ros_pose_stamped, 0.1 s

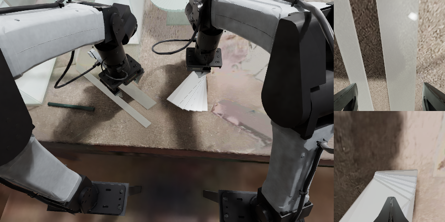R 392 -71 33, 1 0 -100, 1 -100 0, 0. L 321 158 51, 0 1 -100, 76 -65 -1, 63. Camera 46 4 525, 39 5 -92, 6 -100 -3
right_pose: {position: {x: 0.3925, y: -0.0711, z: 0.0334}, orientation: {x: -1.000, y: -0.007, z: -0.004, w: 0.001}}
right_gripper: {position: 0.0000}
left_pose: {position: {x: 0.3206, y: 0.1585, z: 0.0508}, orientation: {x: -0.908, y: -0.418, z: 0.001, w: 0.003}}
left_gripper: {position: 0.0635}

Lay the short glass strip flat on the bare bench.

right_pose: {position: {x: 0.3877, y: -0.0725, z: 0.0285}, orientation: {x: -1.000, y: -0.007, z: 0.003, w: -0.002}}
left_pose: {position: {x: 0.3279, y: 0.1475, z: 0.0351}, orientation: {x: -0.898, y: -0.439, z: 0.002, w: -0.001}}
left_gripper: {position: 0.0637}
